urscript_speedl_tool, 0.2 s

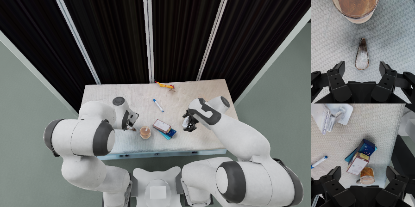R 176 985 429, -51 86 2, -5 0 -100, 85. L -206 1095 467, 2 100 0, -46 1 -89, 66. Camera 1168, -1 86 51, 100 1 0

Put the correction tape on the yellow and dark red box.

speedl(in_tool([-0.002, -0.001, 0.004, 0.00, 0.00, 0.00]), a=5) # right
rq_move(0) # right
speedl(in_tool([0.002, 0.000, -0.002, 0.00, 0.00, 0.00]), a=5) # left
rq_move(57) # left
